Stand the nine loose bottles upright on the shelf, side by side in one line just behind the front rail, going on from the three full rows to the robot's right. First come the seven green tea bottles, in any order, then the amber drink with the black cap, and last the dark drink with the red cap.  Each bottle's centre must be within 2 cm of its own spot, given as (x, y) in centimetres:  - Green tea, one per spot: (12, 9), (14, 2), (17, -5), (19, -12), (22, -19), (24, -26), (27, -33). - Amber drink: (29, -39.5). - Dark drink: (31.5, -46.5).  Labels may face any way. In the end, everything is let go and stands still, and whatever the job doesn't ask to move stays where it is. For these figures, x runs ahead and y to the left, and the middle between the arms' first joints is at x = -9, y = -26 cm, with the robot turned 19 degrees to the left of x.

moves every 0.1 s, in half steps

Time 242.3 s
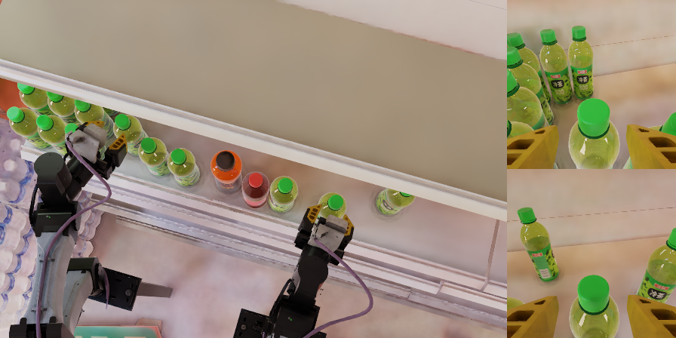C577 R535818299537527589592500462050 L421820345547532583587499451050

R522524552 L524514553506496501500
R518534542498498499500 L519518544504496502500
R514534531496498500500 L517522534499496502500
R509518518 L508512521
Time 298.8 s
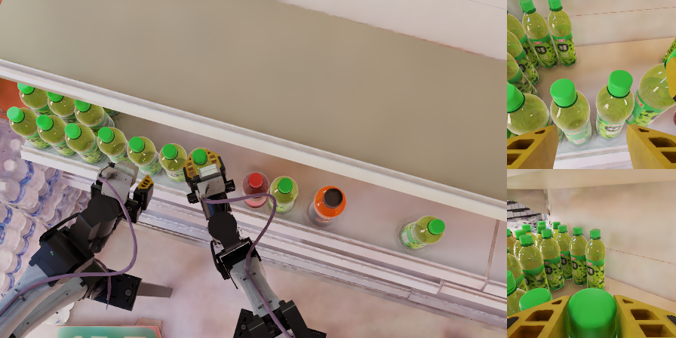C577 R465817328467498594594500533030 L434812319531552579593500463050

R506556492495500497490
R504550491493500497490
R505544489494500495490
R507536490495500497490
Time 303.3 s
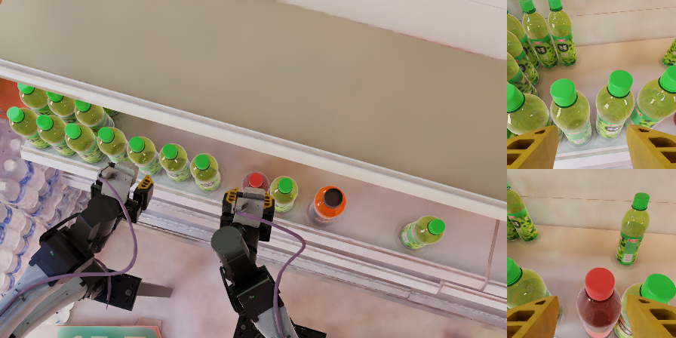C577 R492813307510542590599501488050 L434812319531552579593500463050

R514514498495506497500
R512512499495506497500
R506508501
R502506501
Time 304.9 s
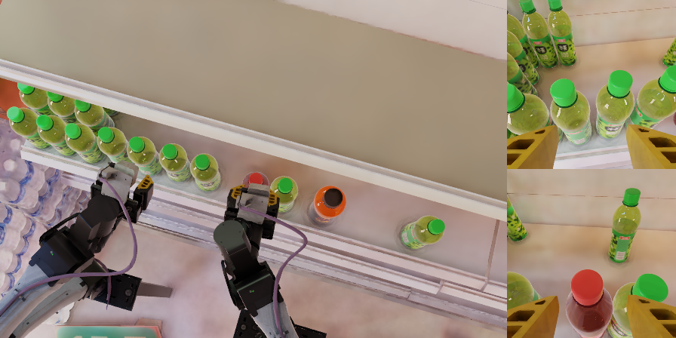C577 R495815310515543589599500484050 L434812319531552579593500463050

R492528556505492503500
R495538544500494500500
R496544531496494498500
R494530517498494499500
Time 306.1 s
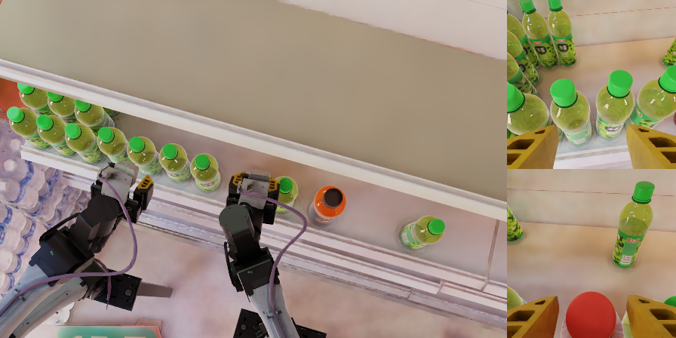C577 R495821317514544589599499485040 L434812319531552579593500463050

R497500501500500500460
R500500500500500500469
R500500500500500500472
R500500500500500500472
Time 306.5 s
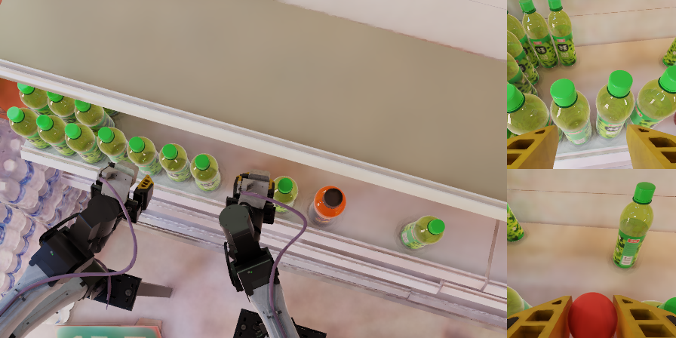C577 R495821317513544589599499485029 L434812319531552579593500463050

R500500500500500500472
R502494501498500499490
R504486502495500497490
R503466503498500499490
R501444507
R504446506
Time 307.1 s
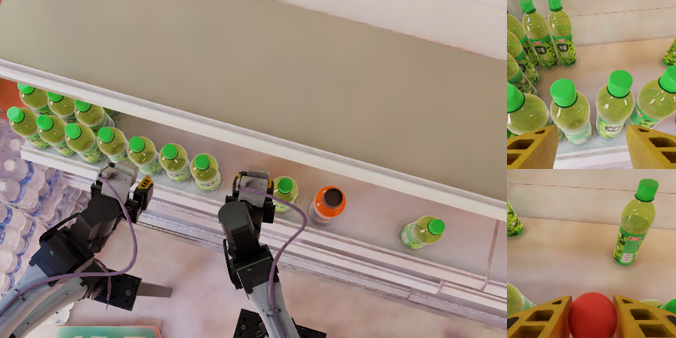C577 R494821317513547587599498487029 L434812319531552579593500463050

R504446506508502502490
R507450503510502502490
R506450505512502503490
R506450505512502503490
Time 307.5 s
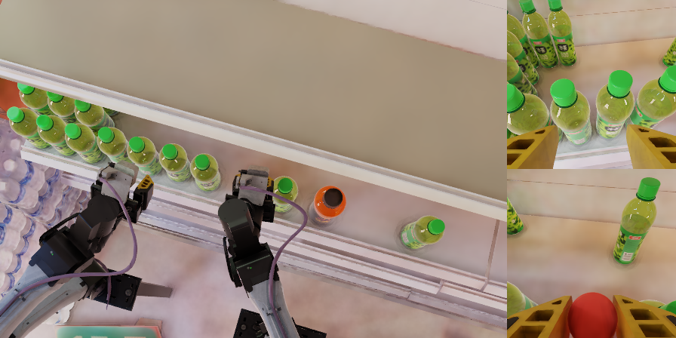C577 R494821317513549586599498487029 L434812319531552579593500463050

R505448504513504501490
R505450504513504501490
R505456504513504501490
R505464504514504502490
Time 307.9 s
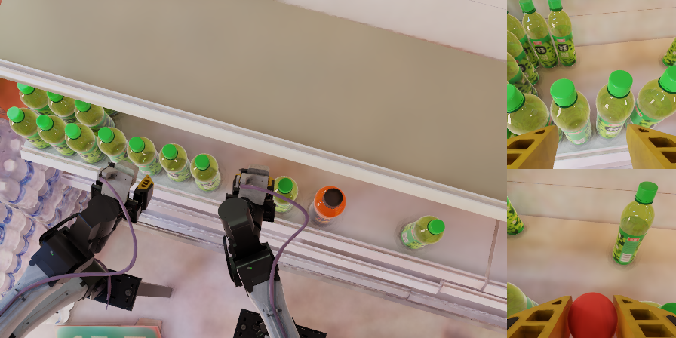C577 R495818317513549586599497487029 L434812319531552579593500463050

R504466506514502502490
R504470506514504502490
R503474508512504503490
R500478509510502502490
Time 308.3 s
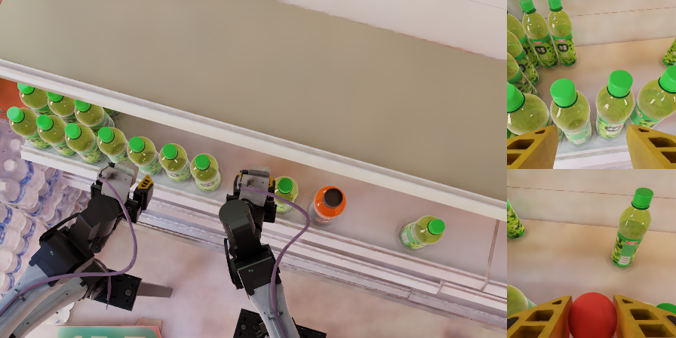C577 R495817317513548587599498487029 L434812319531552579593500463050

R500482509508502502490
R498486508508502502490
R499490506
R501496503
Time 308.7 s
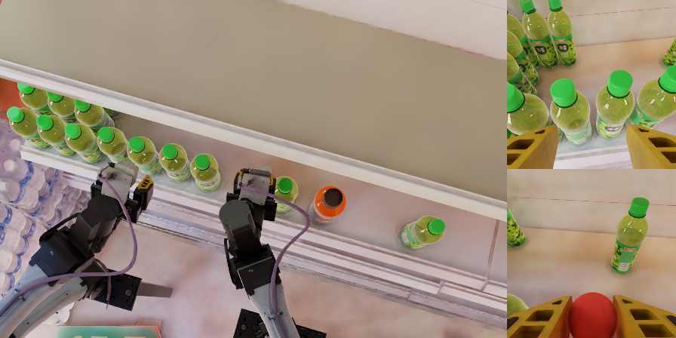C577 R495814318514544589599499485029 L434812319531552579593500463050

R499500502
R498504499
R498506499
R498506499
R496506498
R498506499
R498506499
R498506499
R498506499
R490508480494488499490
R480510462490478498490
R477510434488468497490
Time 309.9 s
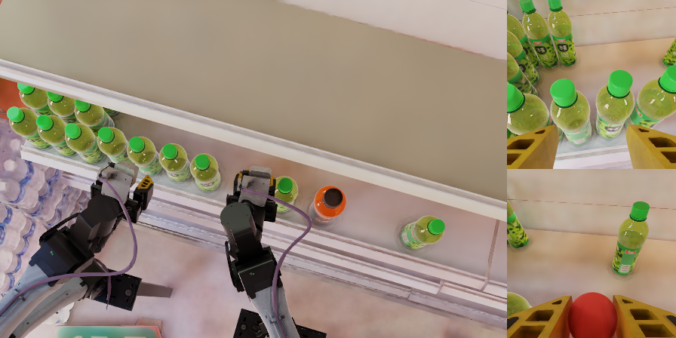C577 R495812316511543590599499488029 L434812319531552579593500463050

R477516412486460496490
R491526396484462497490
R504536392480464495490
R531538404479478497490
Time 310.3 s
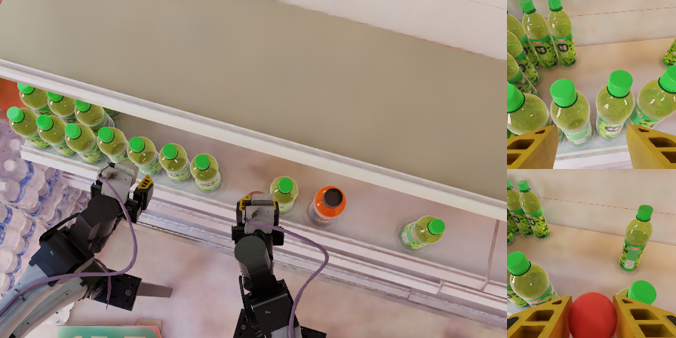C577 R496807301497540592600500503029 L434812319531552579593500463050

R556536418481492498490
R580536438483508499490
R590532449485518500490
R594528460487526500490
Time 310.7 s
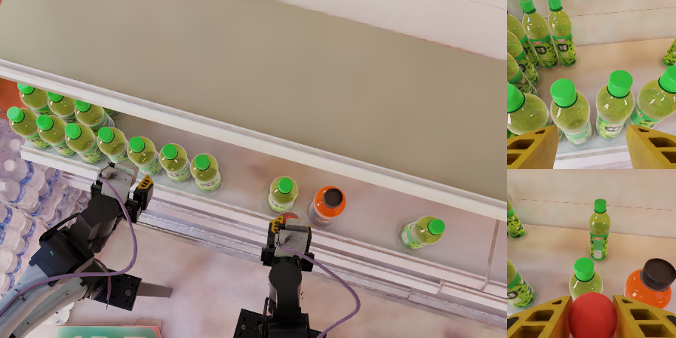C577 R514806291512540591599499487029 L434812319531552579593500463050

R593520466490528502490
R595512476494528504490
R596500483500526504490
R595490504504516502490
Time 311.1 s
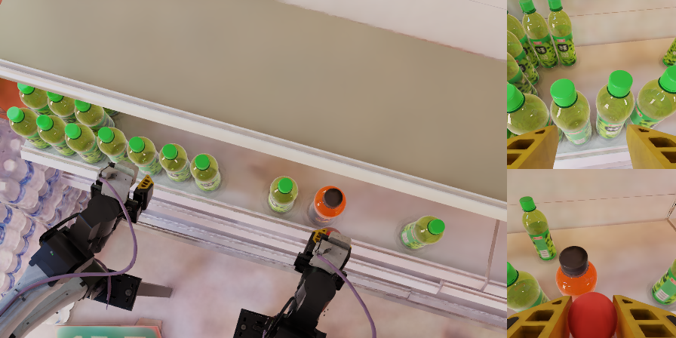C577 R536807284539543582591498458029 L434812319531552579593500463050

R592484530506504501490
R578478560509486500490
R565470579513472495490
R539474591514460493490
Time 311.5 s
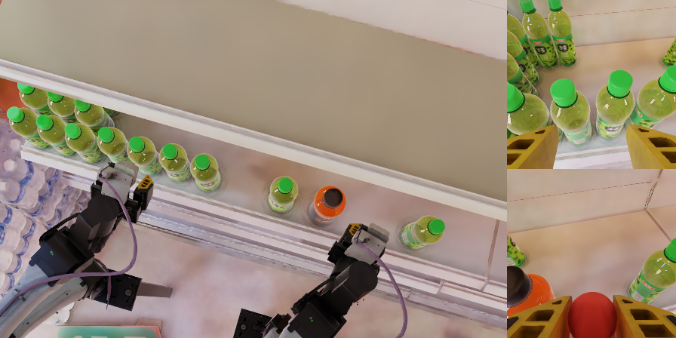C577 R553810289542548577588498452029 L434812319531552579593500463050

R519484597515452496490
R501492584514456498490
R494502570510462502490
R486496544510472502490
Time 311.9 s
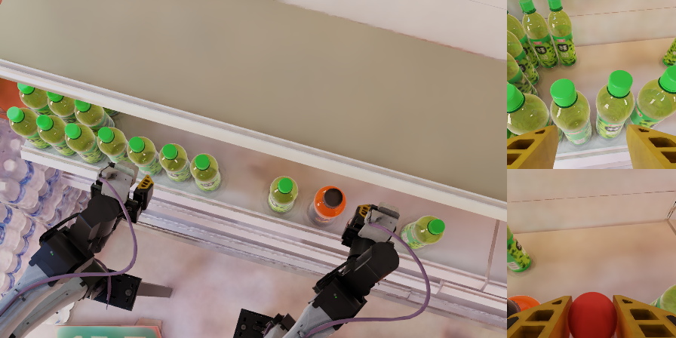C577 R557813298532548582593499464029 L434812319531552579593500463050

R482488529510478502490
R479482521510482502490
R480482519510482502490
R481484518510484502490
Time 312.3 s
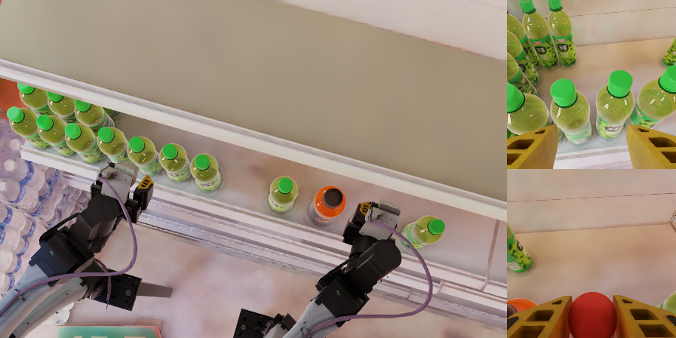C577 R557813299531547583594498466029 L434812319531552579593500463050

R481484518509484504490
R483496517510484502490
R489512515509488500490
R490532511506492501490
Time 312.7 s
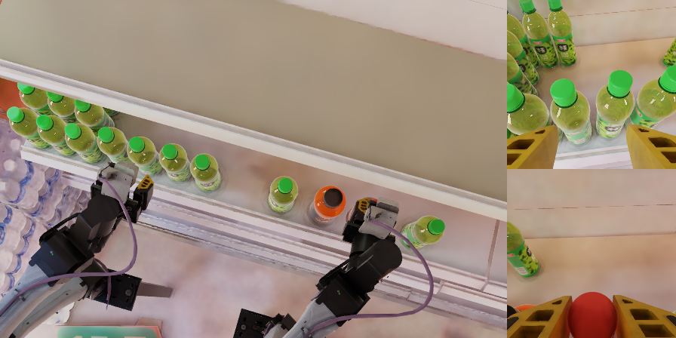C577 R556811301527542586596499471029 L434812319531552579593500463050

R491554505501494503490
R489564499497496505490
R488560497497496507490
R487550499497496507490
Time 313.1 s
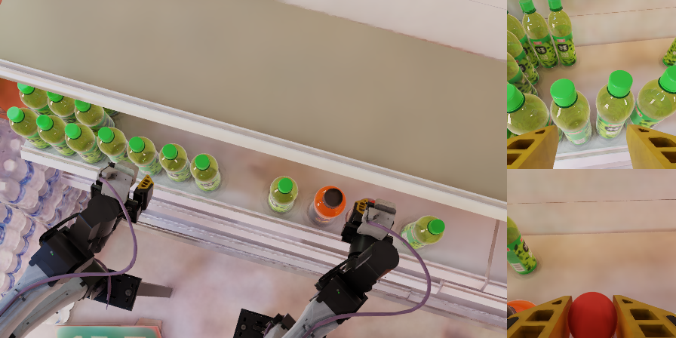C577 R556817301527543586596499471029 L434812319531552579593500463050

R489540499497496505490
R489532499497496505490
R489530499497496505490
R490532498497496507490
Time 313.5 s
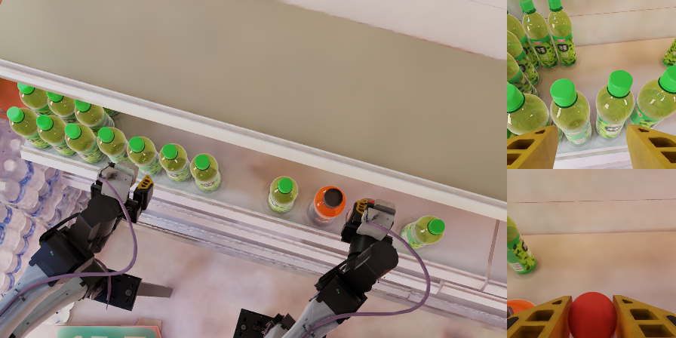C577 R556818302527542587596499471029 L434812319531552579593500463050

R488532497497496507490
R488532497497496507490
R487534499497496507490
R488528497497496507490
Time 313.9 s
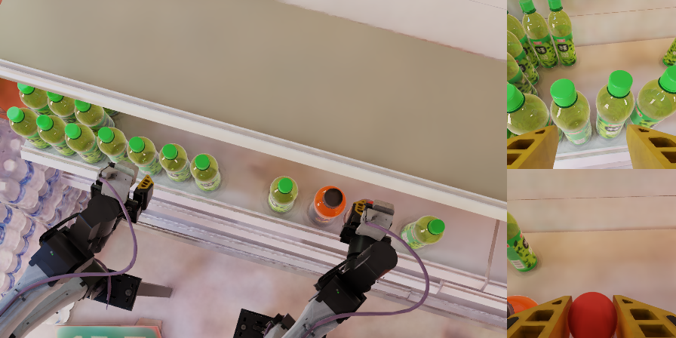C577 R556820301526543587596500472029 L434812319531552579593500463050

R492518498497498505490
R496506500
R498506499
R498506499
R498506499
R498506499
R498506499
R498506499
R498506499
R498506499
R498506499
R498506499497500501521
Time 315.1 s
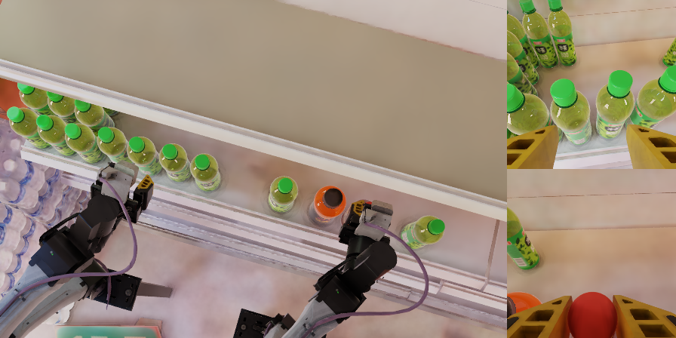C577 R555821301525543587596500473030 L434812319531552579593500463050

R499506497497500501521
R499506497497500501518
R496520494492502507500
R495526491490502508500
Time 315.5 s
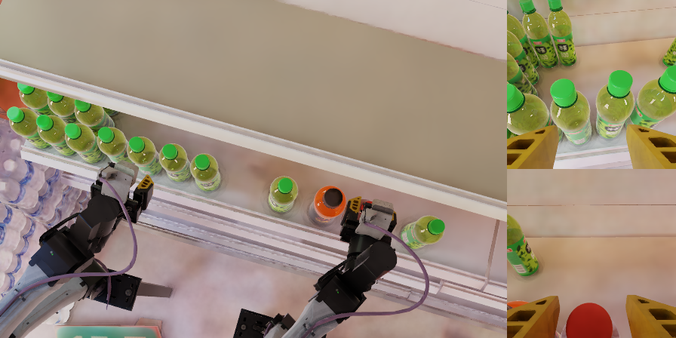C577 R556818302525539589596498473049 L434812319531552579593500463050

R495526491490502508500
R486520469488502512500
R477512450487502514500
R475496440491508509500
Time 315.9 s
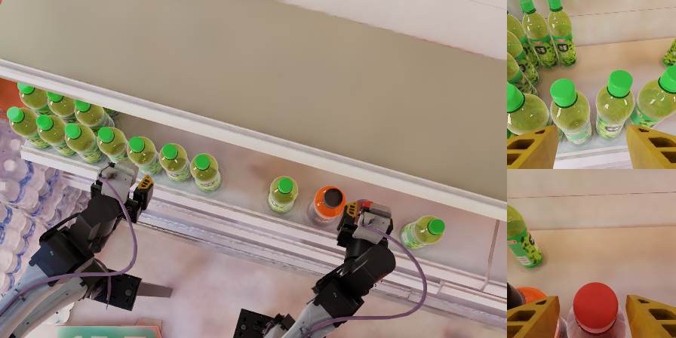C577 R553820299524543587596501472049 L434812319531552579593500463050

R477488441496516505500
R462494458499516502500
R451506468499516502500
R425522491503506503500
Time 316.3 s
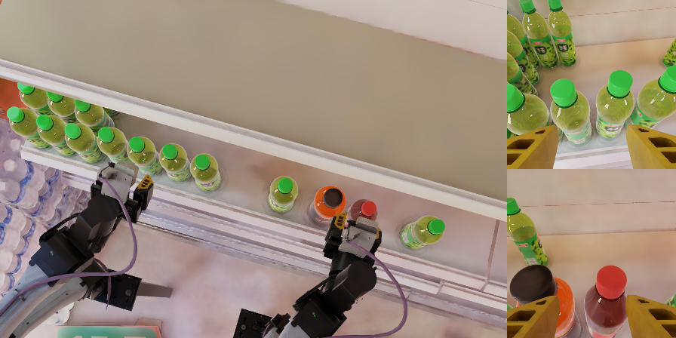C577 R545814293529538588595499470049 L434812319531552579593500463050

R409530506503496503500
R402526521505488503500
R409516530509486500500
R418512539511486501500
